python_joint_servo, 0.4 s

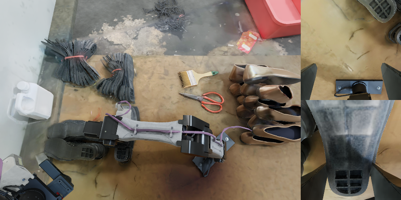R joints 43 122 104 -71 3 86, 286 71 71, 4 -2 -100, -69 -72 -1, 57. L joints 11 86 111 -88 5 9, 276 274 297, 45 0 -89, 2 -100 0, 87. Camera 167 13 821, 25 -21 -95, -64 -77 0
right.servo_j([0.747, 2.136, 1.821, -1.238, 0.047, 1.506])
right.gripper.move(0.057)
left.servo_j([0.190, 1.509, 1.929, -1.534, 0.080, 0.154])
left.gripper.move(0.087)

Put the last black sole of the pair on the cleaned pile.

right.servo_j([0.752, 2.130, 1.785, -1.237, 0.052, 1.519])
right.gripper.move(0.016)
